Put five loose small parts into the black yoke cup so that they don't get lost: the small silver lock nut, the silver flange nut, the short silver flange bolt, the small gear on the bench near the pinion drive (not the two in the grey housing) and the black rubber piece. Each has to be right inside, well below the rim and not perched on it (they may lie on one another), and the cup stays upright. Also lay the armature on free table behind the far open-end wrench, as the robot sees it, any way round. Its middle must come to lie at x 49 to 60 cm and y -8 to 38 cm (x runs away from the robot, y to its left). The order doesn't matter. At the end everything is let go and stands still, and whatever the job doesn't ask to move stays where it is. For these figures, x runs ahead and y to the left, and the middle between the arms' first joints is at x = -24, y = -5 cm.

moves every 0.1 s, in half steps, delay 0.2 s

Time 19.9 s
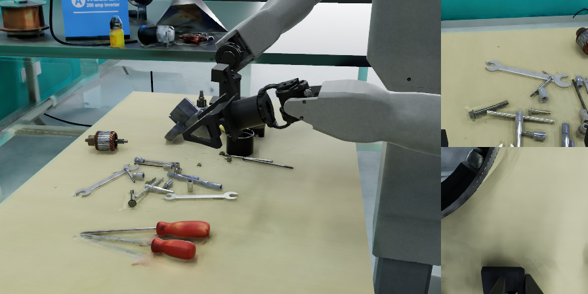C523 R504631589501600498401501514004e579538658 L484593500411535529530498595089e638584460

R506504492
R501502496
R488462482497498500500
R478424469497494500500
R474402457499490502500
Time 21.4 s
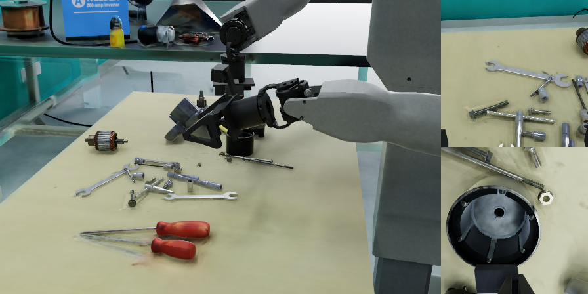C523 R507614568501600496400501499004e573538654 L484593500411535529530498595089e638584460

R510508485499498502500
R513508489
R504504491500498503500
R501502491502498501500
R500500493
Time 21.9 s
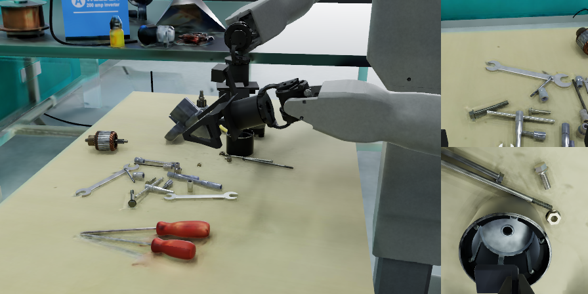C523 R510615565501600495400501497004e573542652 L484593500411535529530498595089e638584460

Re506512495
R493498503e508512499
hold
hold
R498498503
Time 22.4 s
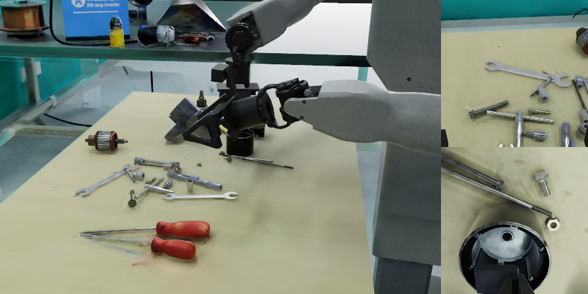C523 R510615563501600495400500496004e574543651 L484593500411535529530498595089e638584460

R498498503
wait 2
R498524499
R498550496
R499556494
R505548493
R502524494500498500507
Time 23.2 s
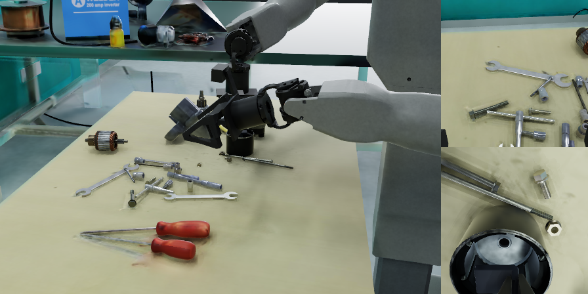C523 R509622564501600496400501497004e574546650 L484593500411535529530498595089e638584460

R498508496499498502507e513518492
R496478499499500502505e510508500
R496458499
R502446521507494500521
R487432550512490504521
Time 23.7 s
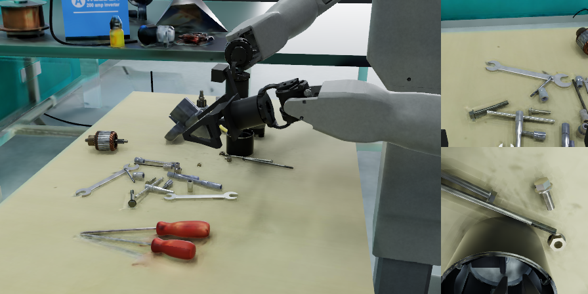C523 R510622562501600495400501495009e576548649 L484593500411535529530498595089e638584460

R472450578515492506512
R466476586513494506500e517474532
R477496584510494503500e528488527
R496512578508496499500
R499512578511496498500
